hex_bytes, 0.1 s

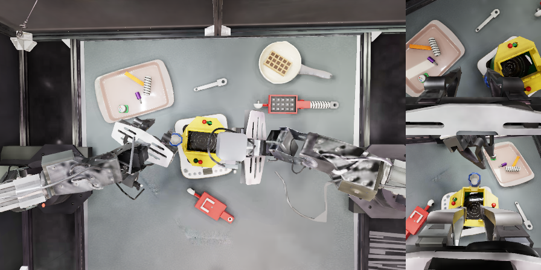R 9 593 -38, -71 71 1, 4 3 100, 20. L -144 638 -3, 20 92 34, 88 -2 -47, 41. Camera 773, -6 100 -3, 100 6 0

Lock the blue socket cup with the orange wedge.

7CD84A8937DA804805A668237C381B81D7CD76A43A
